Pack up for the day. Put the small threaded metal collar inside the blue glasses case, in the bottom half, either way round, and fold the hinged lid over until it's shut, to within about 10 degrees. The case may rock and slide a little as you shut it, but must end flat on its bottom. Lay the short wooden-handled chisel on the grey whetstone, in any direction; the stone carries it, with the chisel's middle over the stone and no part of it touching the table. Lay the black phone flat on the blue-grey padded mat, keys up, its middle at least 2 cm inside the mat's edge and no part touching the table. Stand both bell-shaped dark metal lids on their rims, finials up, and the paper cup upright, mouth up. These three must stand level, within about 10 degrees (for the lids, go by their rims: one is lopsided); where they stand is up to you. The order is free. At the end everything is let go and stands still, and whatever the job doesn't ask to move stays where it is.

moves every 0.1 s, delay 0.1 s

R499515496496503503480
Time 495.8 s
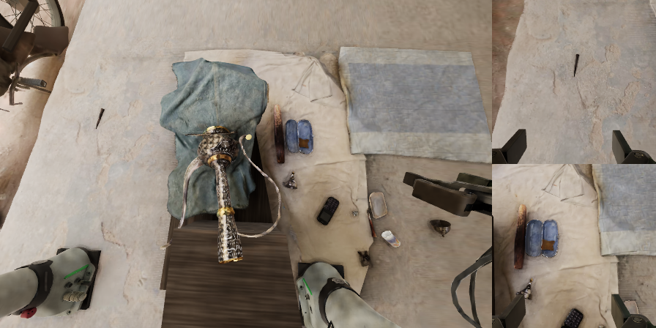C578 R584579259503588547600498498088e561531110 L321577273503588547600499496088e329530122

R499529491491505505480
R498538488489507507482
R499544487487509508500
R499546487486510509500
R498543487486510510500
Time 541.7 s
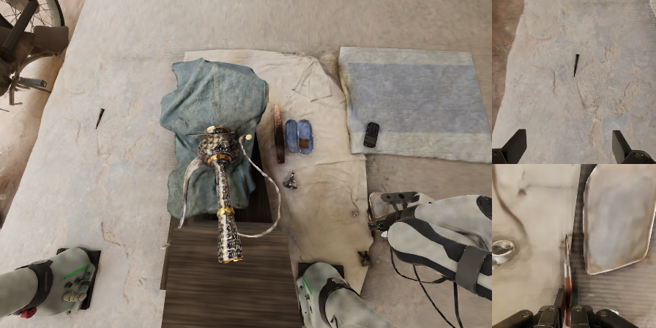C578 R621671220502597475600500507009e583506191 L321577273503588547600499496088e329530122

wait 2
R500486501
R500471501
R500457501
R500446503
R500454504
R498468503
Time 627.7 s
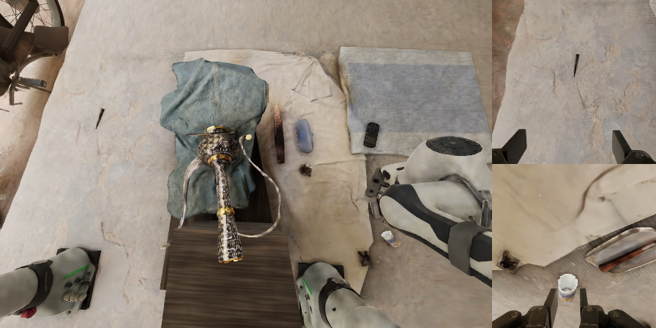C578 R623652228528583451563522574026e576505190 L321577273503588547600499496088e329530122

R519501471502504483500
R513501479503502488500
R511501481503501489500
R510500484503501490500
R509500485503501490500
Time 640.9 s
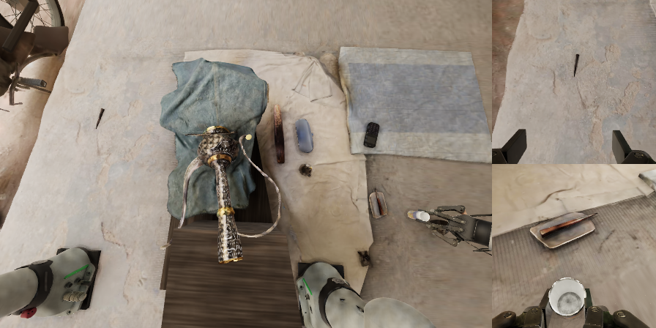C578 R659663233441576528540497592034e622525183 L321577273503588547600499496088e329530122

R494511499497499505490
R496508498498500504490
R498504499
hold
hold
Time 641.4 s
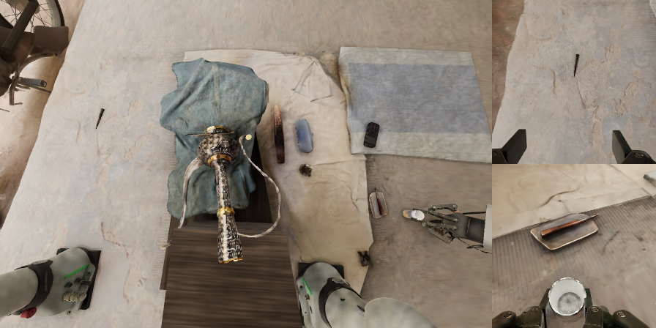C578 R657666233437573526538500592034e626528183 L321577273503588547600499496088e329530122

hold
R499500499499500499516
R499499499499500499516
R499499499499500499516
R499499499500500499509
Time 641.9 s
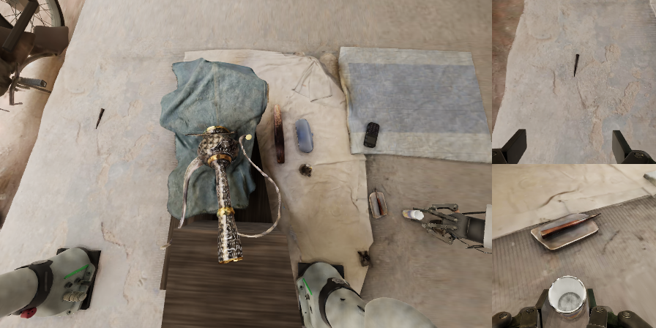C578 R657666233437573526538501592045e626529183 L321577273503588547600499496088e329530122

hold
hold
R505481498500500499522
R510462496500500499522
R514445493500500499520
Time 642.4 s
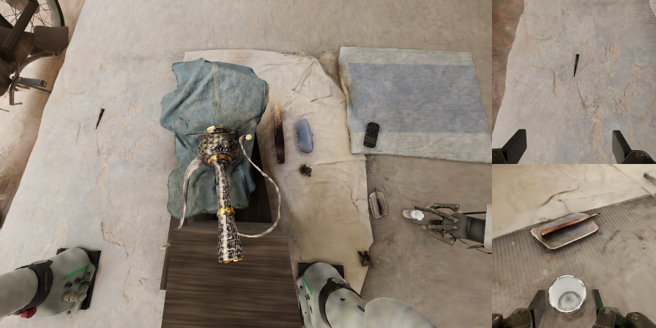C578 R658665233437573526538501592058e625528182 L321577273503588547600499496088e329530122

R517433491500500500508
R513447492485517506500
R508466493470535513500
R502486496459548518500
R500497498455553521500
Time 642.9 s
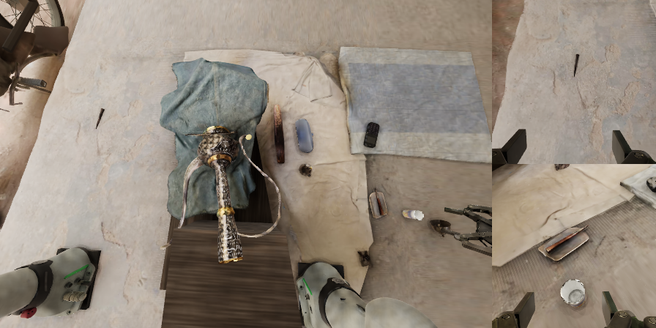C578 R663648231439575526556518581072e618521181 L321577273503588547600499496088e329530122

R499500501454556522500
R500499503453557522500
R501498505454558521500
R502496507454559521500
R502495509455560521500
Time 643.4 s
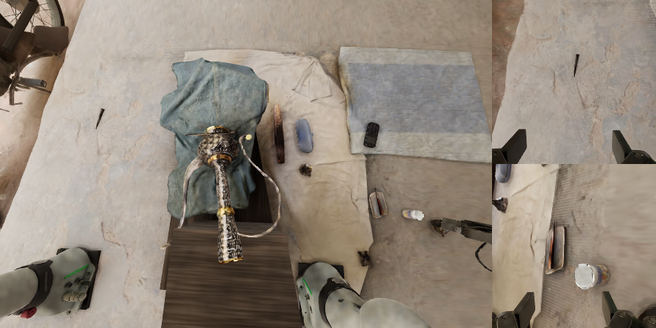C578 R662649228438576522577563500072e617521184 L321577273503588547600499496088e329530122

R502494510455561521500
R506494507468551516500
R509495505480541512500
R512495503489533508500
R512496500493530507500
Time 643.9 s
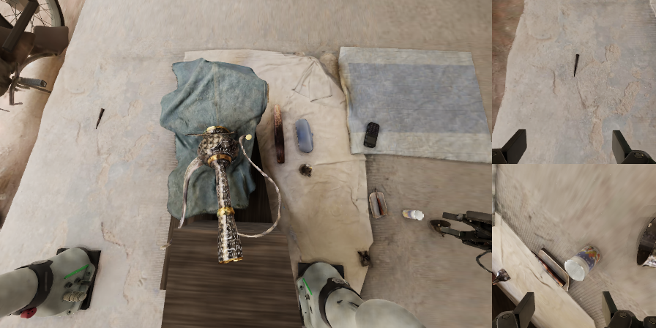C578 R663649228439575525540556428072e616521187 L321577273503588547600499496088e329530122

R512497500495529506500
R511498500496528506500
R511499500496528506500
R511498500496528506500
R512498500497529507500
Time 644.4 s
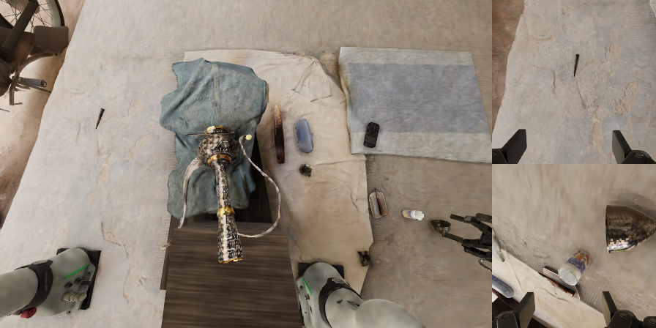C578 R668650226443574536510549413072e617521185 L321577273503588547600499496088e329530122

R512497500497529507500
R512497499498528508500
R512497498498528508500
R513497498499528509500
R514497498499528509500
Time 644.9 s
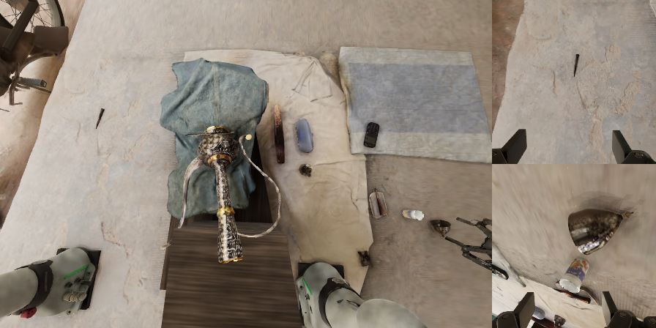C578 R671651224449572547477541412072e617521183 L321577273503588547600499496088e329530122

R514497498499527510500
R515498499499527511500
R515499499499527512500
R516500499500527512500
R516501498501526513500
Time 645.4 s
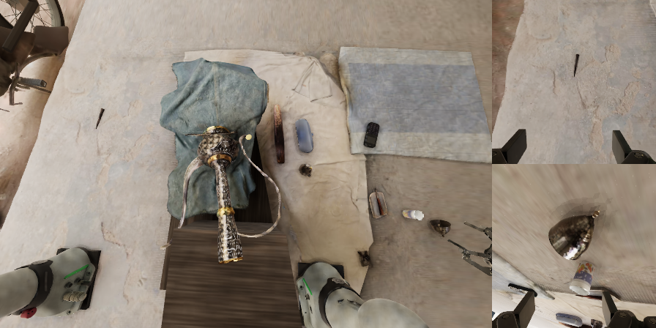C578 R675650221456568558446531422072e618521181 L321577273503588547600499496088e329530122

R516502497501526513500
R517502497502525515500
R517502497502525515500
R516501498503523515500
R516500499503521514500
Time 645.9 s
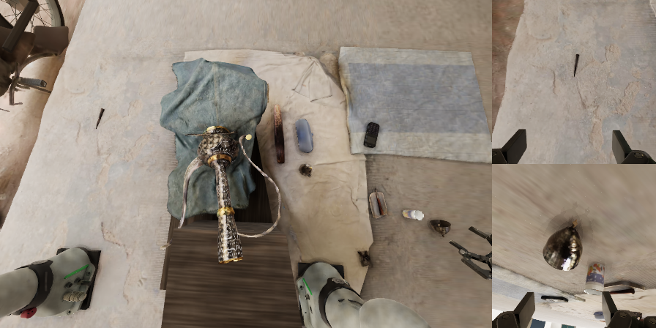C578 R679652219463564568421517441072e620522179 L321577273503588547600499496088e329530122

R515498500504518512500
R515498500504517512500
R516497500505517512500
R517498500505516512500
R515498501505512508500
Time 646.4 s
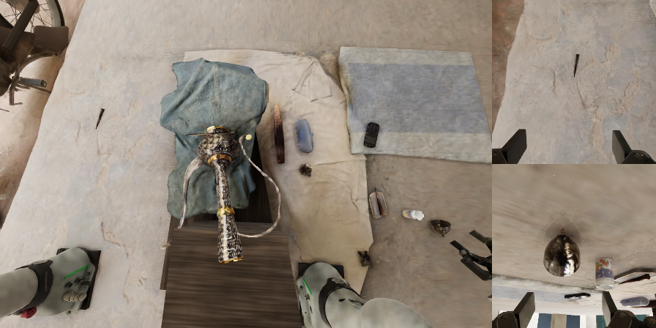C578 R681652217468559574409503458072e621523177 L321577273503588547600499496088e329530122

R514498502504508504500
R514497503504505502500
R514496504504504501500
R514496504504504500500
R513496504504503500500
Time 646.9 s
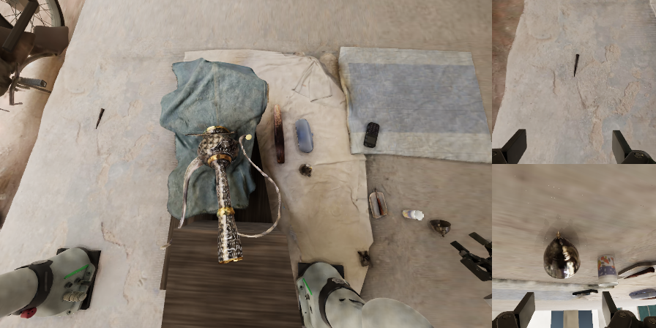C578 R682653217469557577407499464072e622524176 L321577273503588547600499496088e329530122

R511498503503502500500
R507500501
R504501501
hold
hold
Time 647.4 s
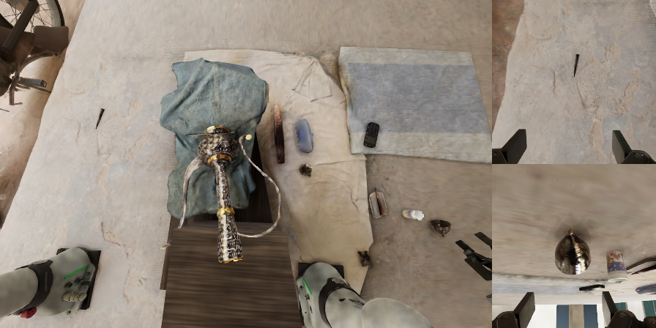C578 R685652217471554579406499466072e624526176 L321577273503588547600499496088e329530122

hold
R499499501
hold
hold
hold
hold
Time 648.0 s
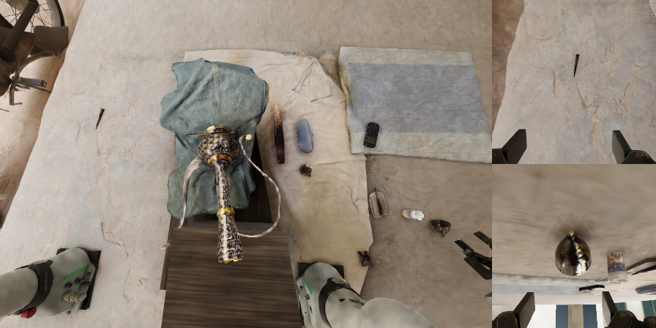C578 R685652218471554579406499466072e624526177 L321577273503588547600499496088e329530122

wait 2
R497511504
R495522507500499499500
R493530509
R493529507
R494530507
R496526507500499500500
R498523506
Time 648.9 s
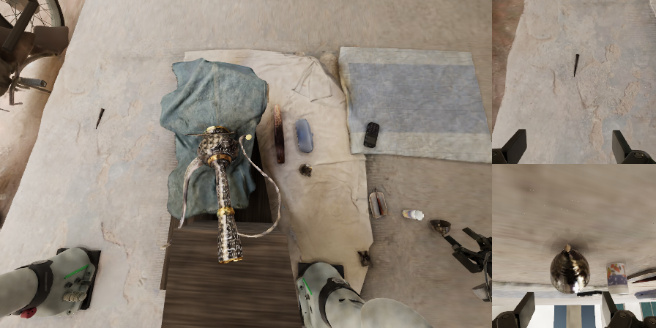C578 R683659220470554579406499465072e627529178 L321577273503588547600499496088e329530122

R499521506
R501519505
R501518505
R502517505
R501517505
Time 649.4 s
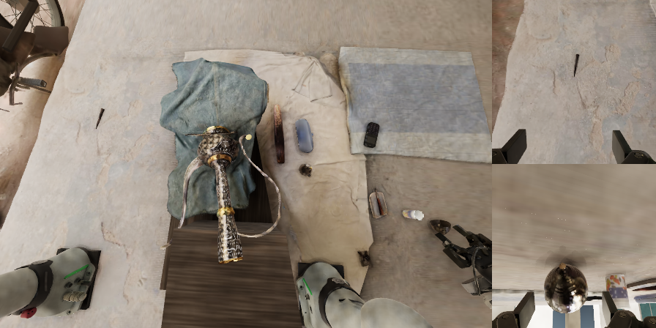C578 R681664221469553579407499464072e629532179 L321577273503588547600499496088e329530122

R502516505
R502514504
R502511503
R503509503
R503508503
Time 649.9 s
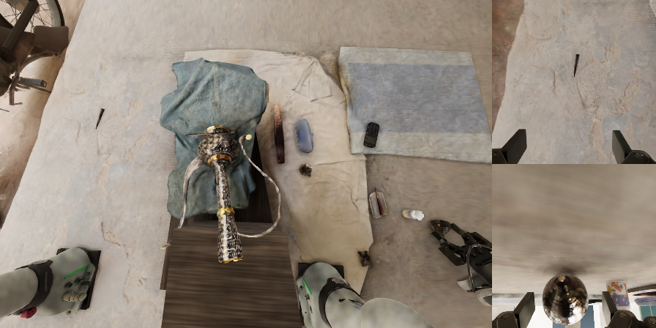C578 R681666222469553579407499464072e630533179 L321577273503588547600499496088e329530122

R503508503
R502508503
R501507502
R501505501
R501502500
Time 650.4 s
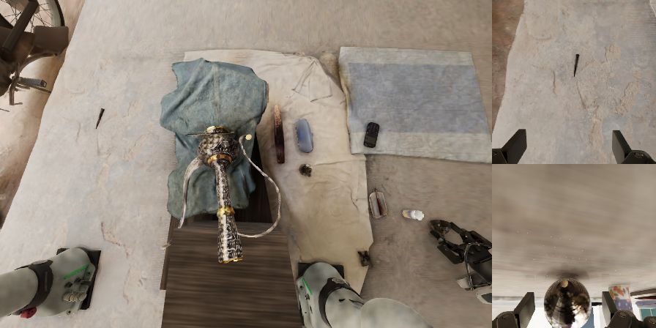C578 R681668223469554578407499464072e631534180 L321577273503588547600499496088e329530122

R502500499
R501498498
R501498498
R500498499
R499498500
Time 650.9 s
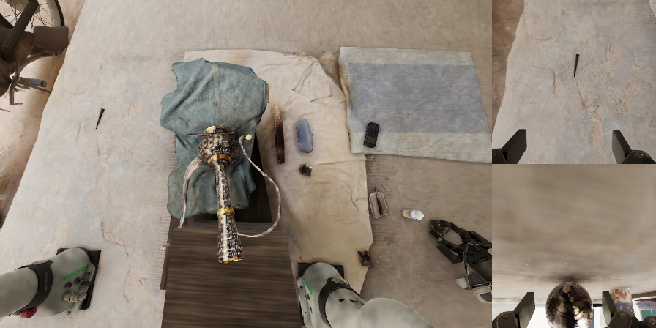C578 R682668222470554579407500464072e631534179 L321577273503588547600499496088e329530122

R499498501
R498498501
R498498500
R499499500
hold
R499499500500499500460
R499499500500499500460
R499499500500499500460
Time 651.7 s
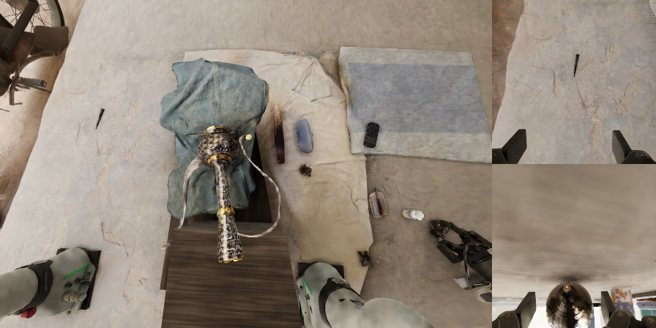C578 R682668223470554579407500464062e631534179 L321577273503588547600499496088e329530122

R499499500500500500460
R499499500500500500460
R499499500500500500460
R499499500500500500460
hold
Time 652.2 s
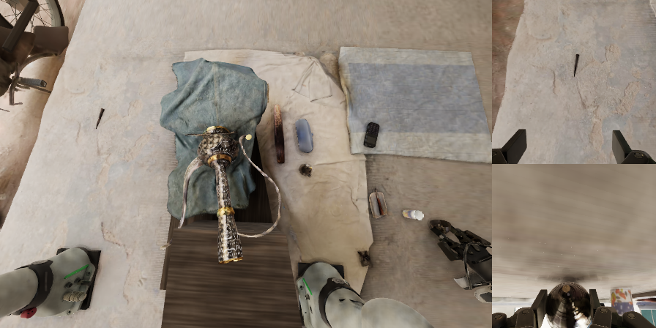C578 R682668223470554579407500464047e631534179 L321577273503588547600499496088e329530122

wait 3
R499474499
R499450499
R498452499
R495463496
R490481494497499502490
R487495494497499503490
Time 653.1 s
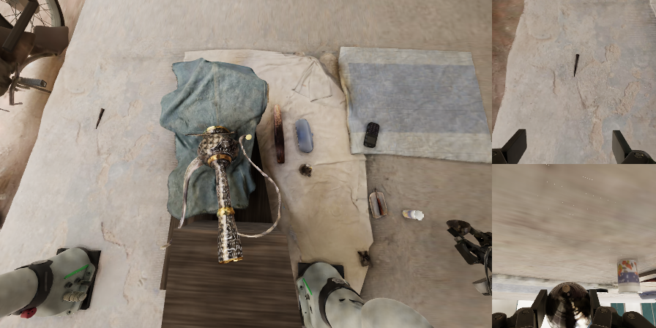C578 R685656224472553580406504465047e626529178 L321577273503588547600499496088e329530122

R488503494497499504490
R491503496497499504490
R496501497498499502490
hold
R502498501
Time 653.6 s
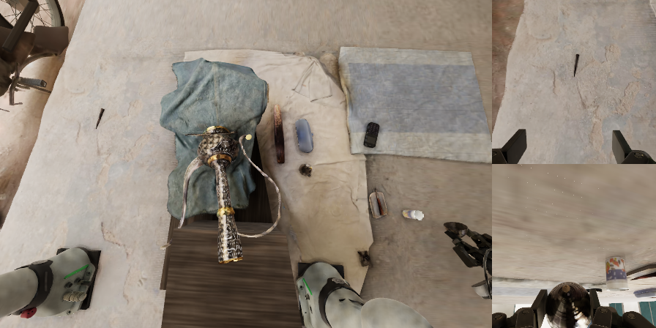C578 R681656222470554579407500464047e625527178 L321577273503588547600499496088e329530122

R503497501
R503497501
R503498500
R503499500
R502500500
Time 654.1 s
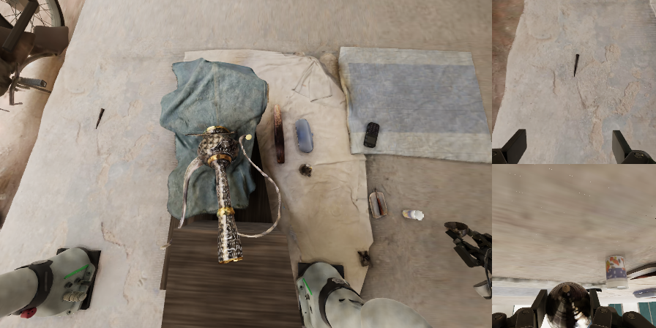C578 R681656223469554578407500464047e624527179 L321577273503588547600499496088e329530122

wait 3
R501503499492501501490
R501505499484501502490
R502506500477501501490
R502504502473501500490
R500502503472501499490
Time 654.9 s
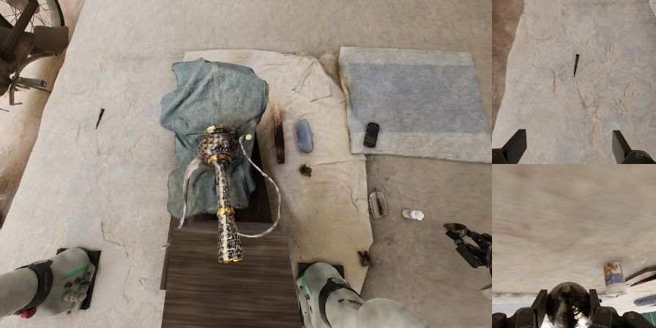C578 R682657222468564570407492464047e622525181 L321577273503588547600499496088e329530122

R497502501472502499490
R495504498473503499490
R494505495474503499490
R494506494474503498490
R494506494474503498490
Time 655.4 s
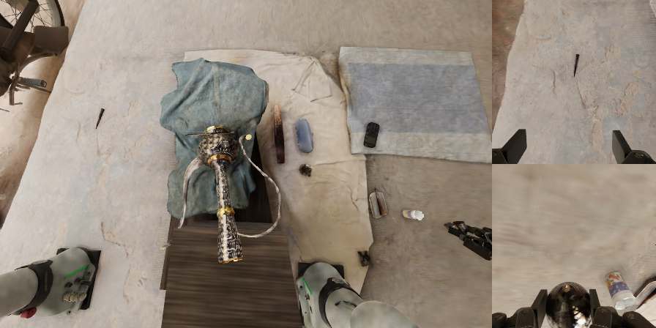C578 R684658223467584543407479470047e615521189 L321577273503588547600499496088e329530122

R495506495474503497490
R495506497474504497490
R496506497474504497490
R496506497474503497490
R498506497474503496490
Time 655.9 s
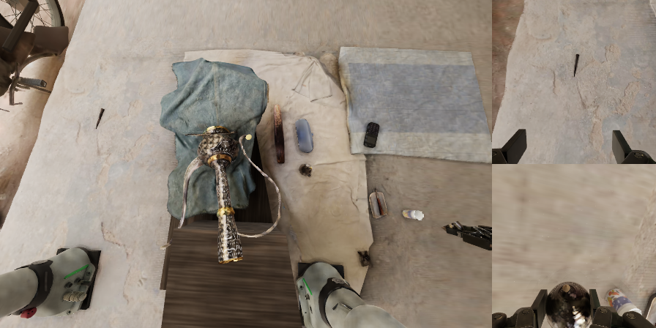C578 R682659221469594512406471482047e611520196 L321577273503588547600499496088e329530122

R502506498475503496490
R504508499475502496490
R505510498474502497490
R505512498473502497490
R506513498473502497490
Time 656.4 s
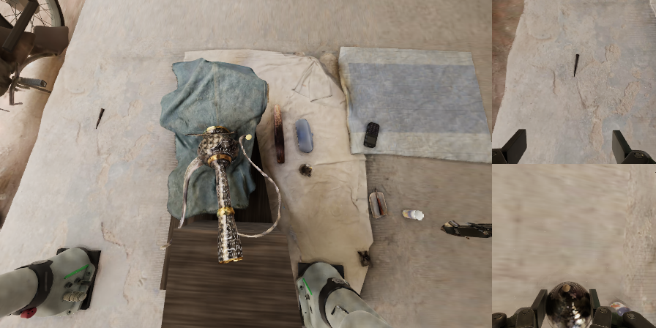C578 R681659221473595482404472496047e607521205 L321577273503588547600499496088e329530122

R506513498473501497490
R506513498473501497490
R506512498472501496490
R506512498472501496490
R506512499472501496490
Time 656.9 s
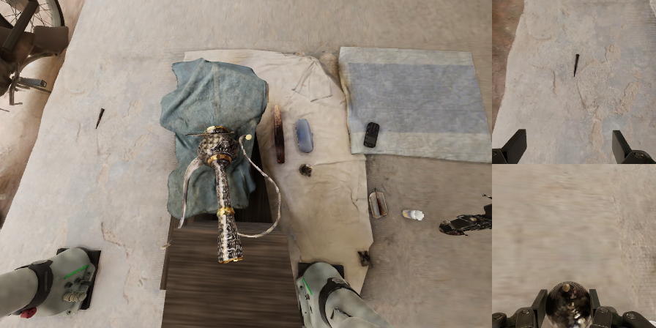C578 R681660220476585452403478508047e607529217 L321577273503588547600499496088e329530122

R506512499472500496490
R507512499472500495490
R507513499472499495490
R506517499478499496490
R506521499485499498490
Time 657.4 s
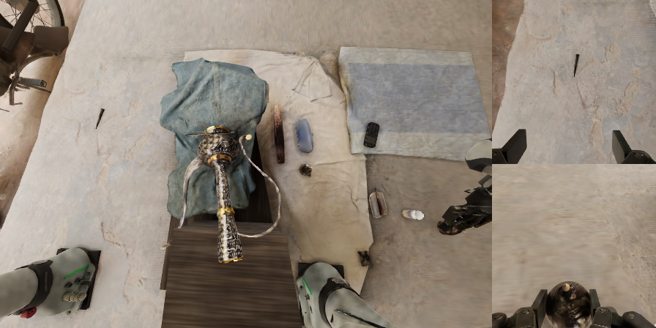C578 R681661219480565427402489517047e607543230 L321577273503588547600499496088e329530122

R505521498491499500490
R505519497494499501490
R503516497496499501490
R501516498496499501490
R500517498496499502490
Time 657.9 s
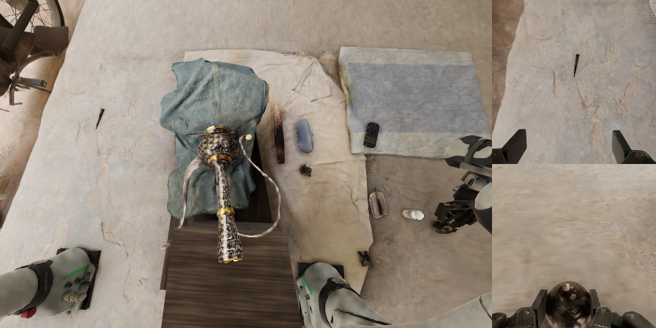C578 R683665219482558420402494517047e607552235 L321577273503588547600499496088e329530122

R499516498496499502490
R499514499497499502490
R499513499498499502490
R499511499
R498509499
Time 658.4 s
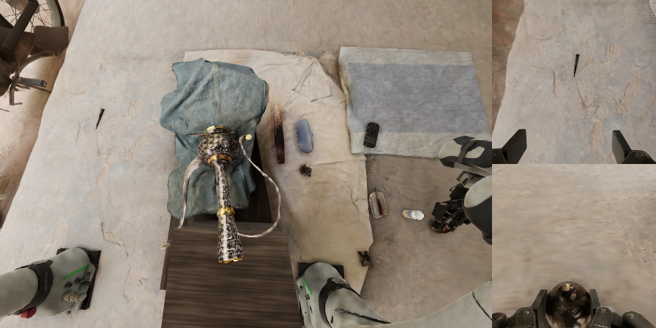C578 R683667219483556419402495517047e608555237 L321577273503588547600499496088e329530122

R498509498
R498509498
R498508499
R498505500
R499503502
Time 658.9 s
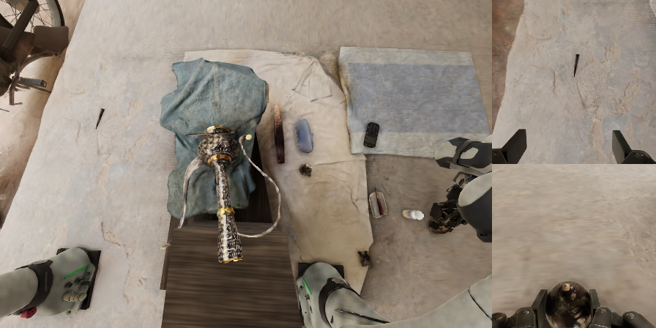C578 R683669219483554418402495517047e608557237 L321577273503588547600499496088e329530122

R499500502
R499499502
R498499501
R498499500
R498500500
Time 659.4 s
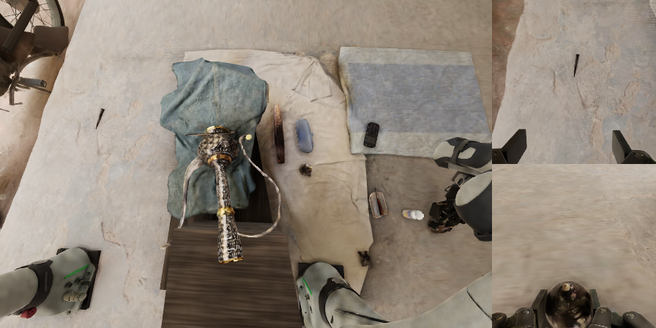C578 R683670219483554417401493516047e608558237 L321577273503588547600499496088e329530122

R498500500
R498500500
R498500500
R498500500
R498500500
R498500501
R498499501
R498499501501500500518
R498499500501500500518
R498499499500500500518
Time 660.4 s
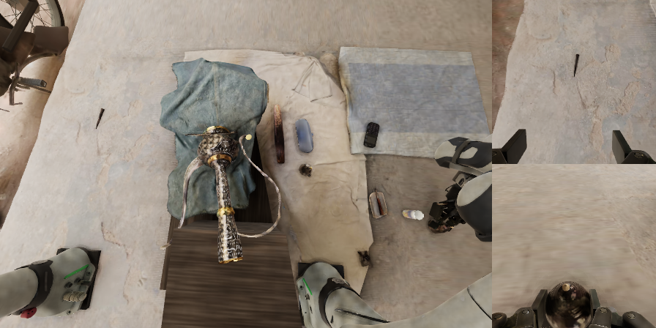C578 R683669219482555418402493517050e608558237 L321577273503588547600499496088e329530122

R498500499500500500512
R498501498
R498501498
R498501499
hold
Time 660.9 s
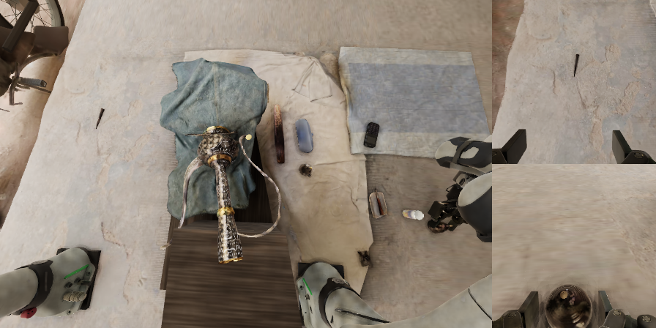C578 R683669219482554418402493517065e608557237 L321577273503588547600499496088e329530122

hold
hold
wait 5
R502484505500500500523
R503467509500500500523
R504451513500500500521
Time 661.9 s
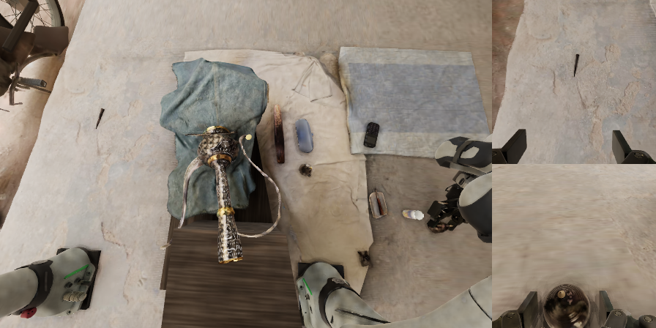C578 R682669220482555419402493517073e608556237 L321577273503588547600499496088e329530122

R505439515499500500509
R505435516
R507435515
R508453510497499500500
R509471504496498500500
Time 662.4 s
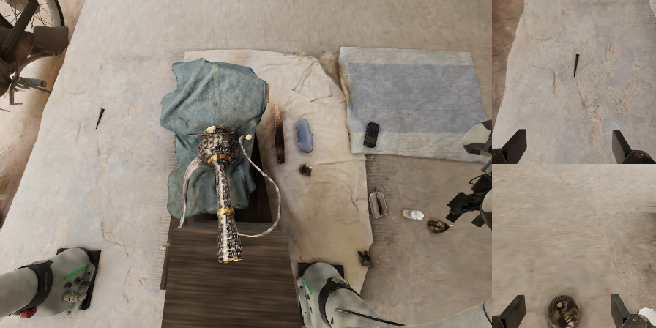C578 R682650226481558421402492518087e604547235 L321577273503588547600499496088e329530122

R509486499496498500500
R509493496495498500500
R509494496494498500500
R509494496494498500500
R510495497495498500500
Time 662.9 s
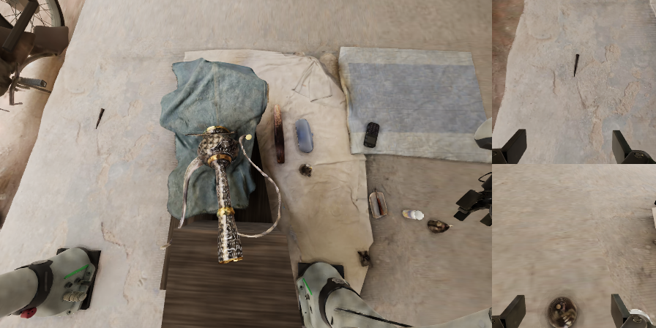C578 R682645227480558421402492518087e603545234 L321577273503588547600499496088e329530122

R510497499496498499500
R508499500
R505500501
hold
hold
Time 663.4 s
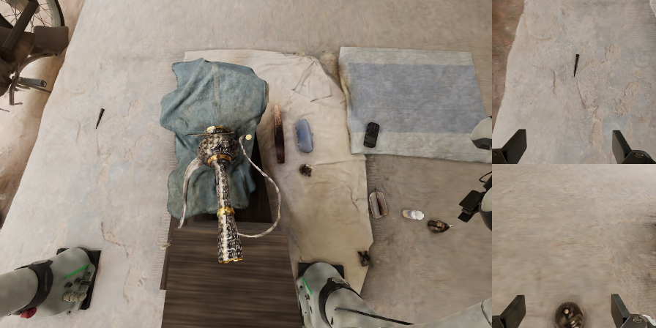C578 R684645226482554418402493517087e604548235 L321577273503588547600499496088e329530122

hold
R499499499
R498499499
R498499499
R498499500
R498499500
R498499500
R498499500
R498499500
R498499500
R498500499
R498500499
R498500499
R498501499
R498501499
R498501499
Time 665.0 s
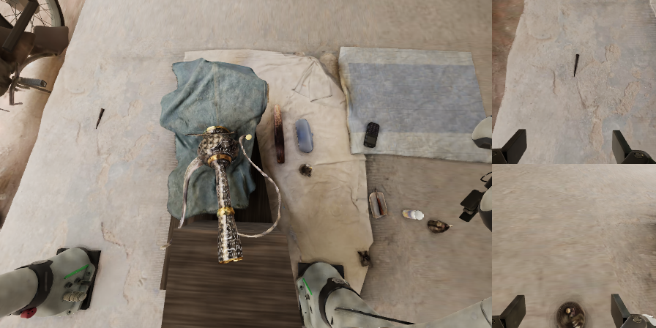C578 R685644227483554418402493516087e604548235 L321577273503588547600499496088e329530122

R498501499
hold
